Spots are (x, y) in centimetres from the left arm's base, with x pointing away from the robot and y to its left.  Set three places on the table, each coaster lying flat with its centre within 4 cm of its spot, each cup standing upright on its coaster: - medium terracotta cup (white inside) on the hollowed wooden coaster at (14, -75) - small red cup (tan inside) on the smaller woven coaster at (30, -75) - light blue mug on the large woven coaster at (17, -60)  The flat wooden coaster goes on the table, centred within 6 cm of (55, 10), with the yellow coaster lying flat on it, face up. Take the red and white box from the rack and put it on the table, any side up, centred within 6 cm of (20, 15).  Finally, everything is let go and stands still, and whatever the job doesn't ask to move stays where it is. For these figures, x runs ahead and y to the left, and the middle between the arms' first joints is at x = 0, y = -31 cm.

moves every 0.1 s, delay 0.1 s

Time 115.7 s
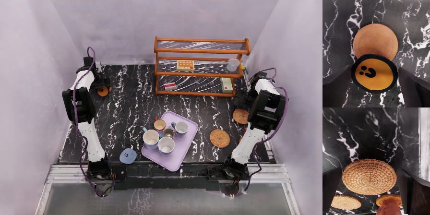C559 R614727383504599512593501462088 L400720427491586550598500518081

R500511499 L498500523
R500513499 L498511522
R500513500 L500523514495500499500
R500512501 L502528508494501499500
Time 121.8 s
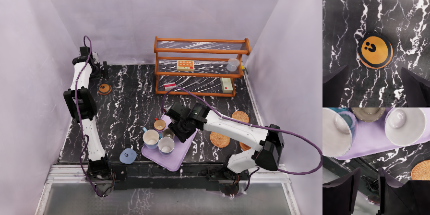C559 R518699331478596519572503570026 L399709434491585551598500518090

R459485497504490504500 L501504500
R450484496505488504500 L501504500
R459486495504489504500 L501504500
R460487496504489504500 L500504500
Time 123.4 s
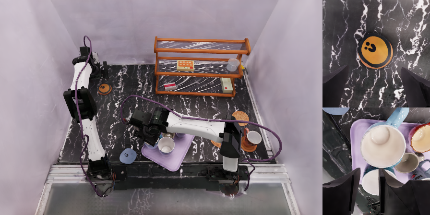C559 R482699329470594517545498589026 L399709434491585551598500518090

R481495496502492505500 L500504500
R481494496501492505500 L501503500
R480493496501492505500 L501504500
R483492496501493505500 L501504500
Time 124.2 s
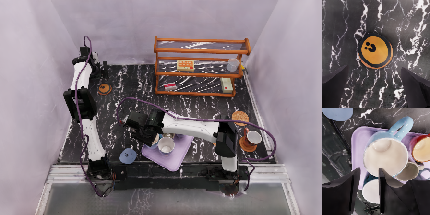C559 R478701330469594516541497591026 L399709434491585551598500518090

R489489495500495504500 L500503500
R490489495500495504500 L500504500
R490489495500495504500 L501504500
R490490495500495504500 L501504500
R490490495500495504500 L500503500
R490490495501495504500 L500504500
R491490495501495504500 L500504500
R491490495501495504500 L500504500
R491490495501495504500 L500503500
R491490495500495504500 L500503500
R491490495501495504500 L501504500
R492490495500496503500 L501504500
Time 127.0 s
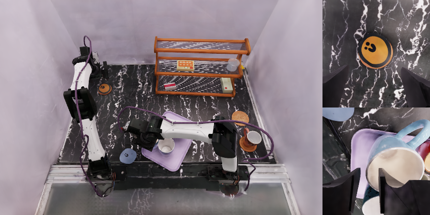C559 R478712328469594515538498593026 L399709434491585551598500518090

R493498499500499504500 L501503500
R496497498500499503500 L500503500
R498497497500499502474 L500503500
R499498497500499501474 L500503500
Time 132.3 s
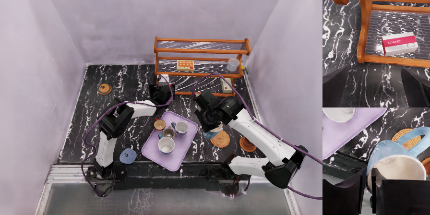C559 R545687338488594533592498538006 L497715414496535593600504503090

R536517510504511501494 L530481510518495498500
R530511509504509500494 L521485508514495498500
R523511509504507501494 L516490508512495499500
R518511509505506501494 L511489511510495498500
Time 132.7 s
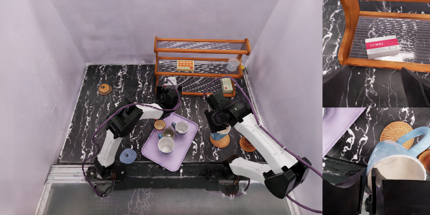C559 R555693339493594534597498526006 L505715415496527596600504503090

R518514509505507502494 L510488513511496498500
R518512508505508501494 L506490512509496498500
R512506508505505501494 L504490509508496498500
R507505508505503501494 L502487507506496498500
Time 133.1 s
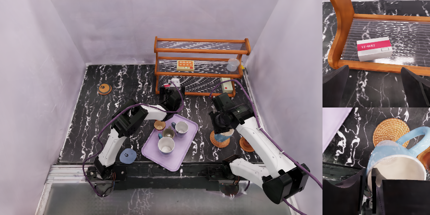C559 R561698340496594534598498518006 L509717417496521598600504503090

R505505507505502501494 L500484506506496497500
R504507506504502501494 L499484505505496498500
R504506505504502500494 L498485505505496498500
R504505506504502500494 L498486504504496498500
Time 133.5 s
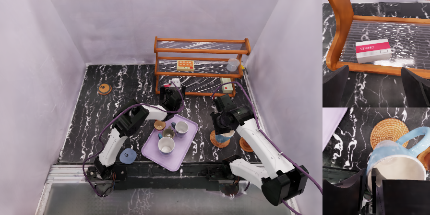C559 R563701340497594535599498514006 L510717418496520598600504504090

R504505507505502500494 L498487504504496498500
R505504507505503501494 L498487504504496498500
R504501506505502501494 L499487504504497498500
R503498506505502500494 L498487504504497498500
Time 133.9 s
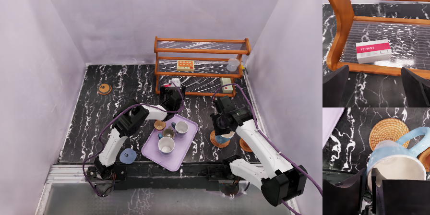C559 R564704340497594535599499512006 L510717418495519598600504504090

R502497506504501500494 L499487503504497498500
R501497505504500500494 L499488503504497498500
R502497505504500500494 L499488503504497498500
R502497505504500500494 L498488504504497498500
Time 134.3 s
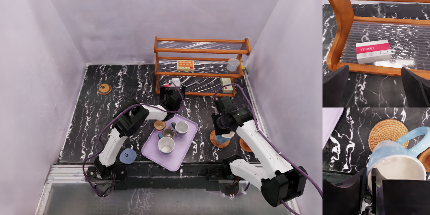C559 R564704341497593535599499512006 L510717418495519598600504504090

R502497504503500500494 L498488503503497498500
R502497504503500500494 L498489503503497499500
R502497504503500500494 L499489503503497499500
R502497504503500500494 L498489503503497499500
R502497504503500500494 L498489503503497499500
R501498504503500500494 L498489503503497499500
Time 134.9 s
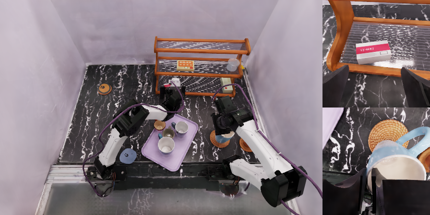C559 R564704341497593536599499512006 L510716418495519598600504504090

R501498503503500500494 L499489503503497499500
R500499502 L499489503503497499500
L499490503503497498500
L498491502503497499500
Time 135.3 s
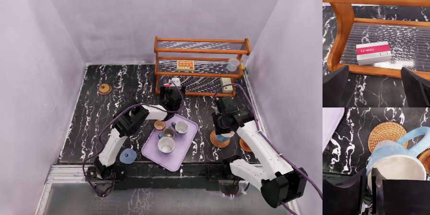C559 R564703342497593538599499512006 L510716418495518598600504504090

L498492502503497499500
L498492502502497499500
L499492502502498499500
L499492502502498499500
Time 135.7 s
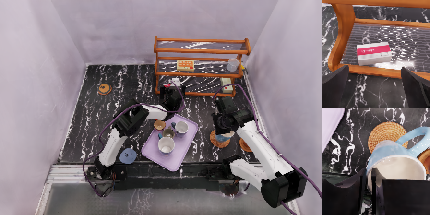C559 R564703342497593538599499512006 L509716418494518598600504505090

L499493502502498499500
L499493502502498499500
L499493502502498498500
L499493502502498499500
L499493502502498499500
R503504503 L498498512502498499500
R504509505 L497504522502498498500
R504513506 L496511533502498499500
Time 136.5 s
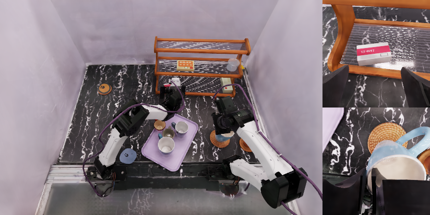C559 R564704342497592538599499511006 L510716418494518598600504505090

R504514507 L493518540
R502513507 L492516538
R500512508 L494511532
R499511507 L499500520502501498500
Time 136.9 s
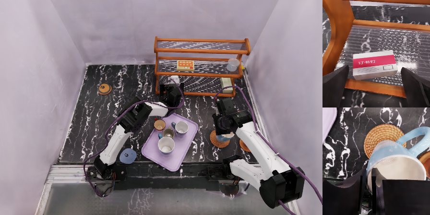C559 R566708343498592538599497510006 L508723429491518598600505508090

R499511505 L503493511503502497500
R498509504 L503490506503501497500
R498508503 L502491505503501498500
R497505503 L501491505502500498500
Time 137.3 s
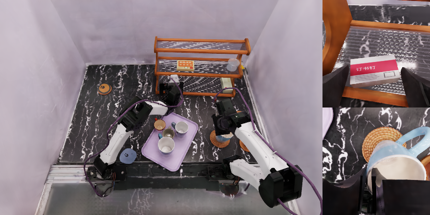C559 R567711344499592539599497510006 L508725432492518598600504507090

R497504502 L501491505
R497502501 L500492505
R498502501 L500492505
R498502500498499502522 L500493504
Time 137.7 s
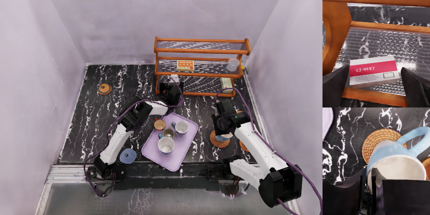C559 R566712345499592540599497510006 L508724432493518598600504507090

R498502500498499502522 L500493504
R497502500498499502520 L500493504
R497503497497499501500 L500493504
R497503496497499501500 L500493504
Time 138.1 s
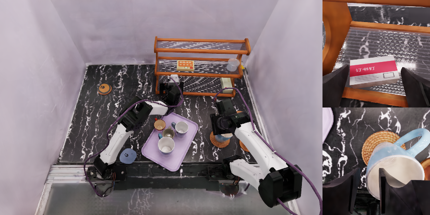C559 R567711346498591541599497510027 L508724432493518598600504507090

R497503496497499501500 L500493504
R498503496497499501500 L499494504
R498503496497499501500 L499496503
R498503496496499501500 L498497502
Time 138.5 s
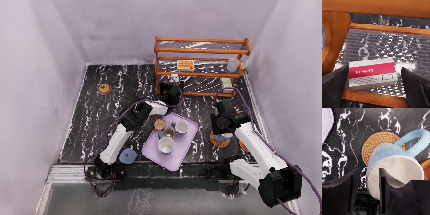C559 R567711346499591541599497510027 L509723432493517598600503507090

R498492495496499501500 L499497502
R498481495496499501500 L499497502
R497469495496499501500 L499497502
R497464495496499501500 L499497502
R499469491494499501500 L499497502
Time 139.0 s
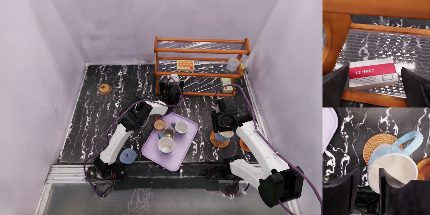C559 R566705348498590544599497510027 L508723432493517598600503507090

R500477487492499500500 L499497502
R500487486491499500500 L499497501
R500490487492499500500 L500498500
R500491488492499500500
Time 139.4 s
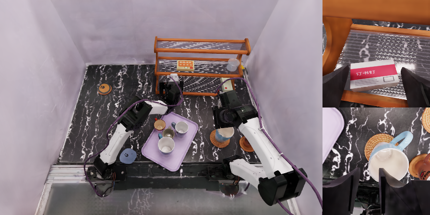C559 R566697348498590544599497510027 L508723433492517598600503507090

R499490490493499501500
R499489491494499501500
R499491491494499501500
R499491491494499501500
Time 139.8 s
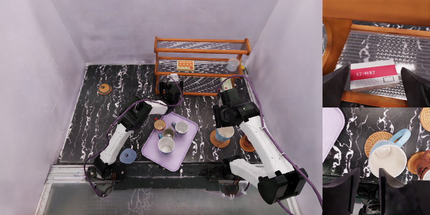C559 R566694347498590543599497510027 L508723433492517598600502507090

R499491492494499501500
R498494492494499501500
R498497492494499501500
R499499492494499501500
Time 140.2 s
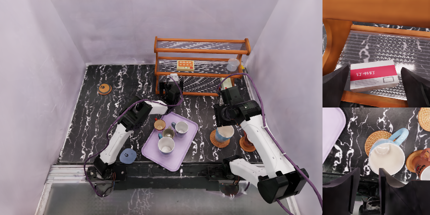C559 R566691347498590543599497510027 L508723433493516598600502507090

R498500492494499501500
R498499493495499501500
R498499493495499501500
R498499493495499501500
R498499493495499501500
R498499494495499501500
R498499494495499501500
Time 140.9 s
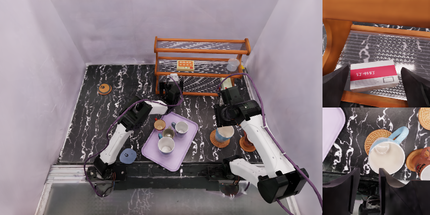C559 R566691346498591542599497511027 L508723433493516598600502507090

R498500495496499501500
R498500494496499502500
R498500495497499502500
R498500495497499502500
R497500495497499502500
R497500495497499502500
R497500495497499502500
R497500495497499502500
R497500495497499502500
R497500496497499502500
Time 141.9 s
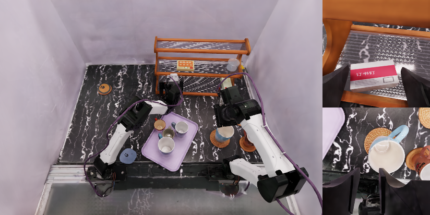C559 R566691346498591541599497511027 L508723433493516598600502507090

R498499497
hold
hold
hold
